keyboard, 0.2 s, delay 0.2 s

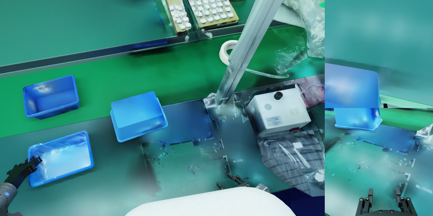R 213 813 122, -55 41 73, 80 0 60, 44. L -441 781 186, -4 65 76, -94 24 -25, 10. Camera 833, 0 90 44, 100 0 0

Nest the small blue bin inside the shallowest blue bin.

L> z30
